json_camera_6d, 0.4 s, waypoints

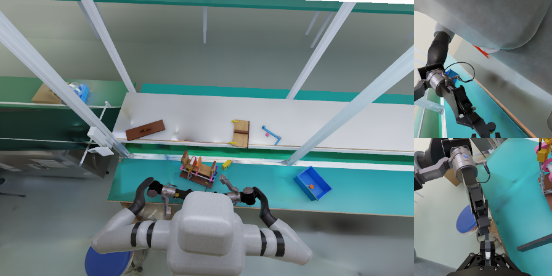R -7 360 1028, -94 15 29, 22 -36 91, 6. L -64 359 1034, 93 30 21, -37 83 42, 29. Camera 1196, 2 -49 -87
{"right": {"position": [-0.007, 0.360, 1.028], "rotation": [-0.240, -0.921, -0.308, 0.224, -0.362, 0.905], "gripper": 0.006}, "left": {"position": [-0.064, 0.359, 1.034], "rotation": [0.049, 0.473, -0.880, -0.368, 0.827, 0.424], "gripper": 0.029}}

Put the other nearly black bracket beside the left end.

{"right": {"position": [-0.007, 0.360, 1.028], "rotation": [-0.238, -0.922, -0.306, 0.224, -0.359, 0.906], "gripper": 0.000}, "left": {"position": [-0.075, 0.356, 1.032], "rotation": [0.049, 0.472, -0.880, -0.367, 0.828, 0.424], "gripper": 0.033}}
